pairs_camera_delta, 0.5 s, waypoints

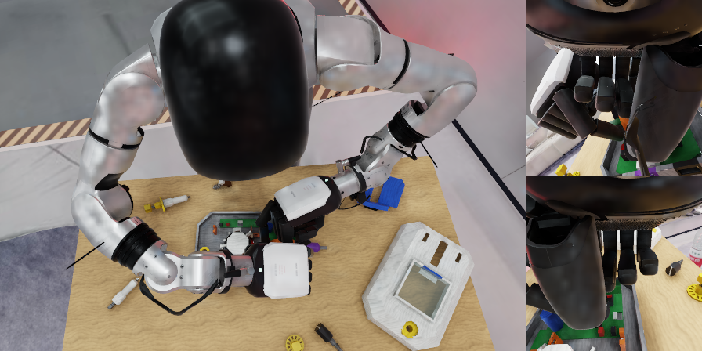R 39 167 654, -4 12 99, 100 -5 5, 16, tips 4 97 210, -9 158 199, -14 78 131, -32 80 122, -51 87 115. L 42 141 655, -18 65 74, 98 6 19, 51, tips -54 -81 191, -71 -185 184, -50 -79 119, -66 -79 108, -83 -84 96. Camera 895, 0 -40 -92

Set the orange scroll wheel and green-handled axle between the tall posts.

R: position x=+1 y=+7 z=-6 rotation rx=-1.0 ry=+1.1 rz=+2.1 grip=+6 thumb thumb_x=+0 thumb_y=-1 thumb_z=+0 index index_x=+0 index_y=+0 index_z=+0 middle middle_x=+0 middle_y=+0 middle_z=+0 ring ring_x=+0 ring_y=+0 ring_z=+0 | L: position x=-2 y=-3 z=-1 rotation rx=+0.8 ry=-0.3 rz=+1.0 grip=+6 thumb thumb_x=+0 thumb_y=+1 thumb_z=-1 index index_x=+0 index_y=+0 index_z=+0 ring ring_x=+0 ring_y=+0 ring_z=+0 little little_x=+0 little_y=+0 little_z=+0
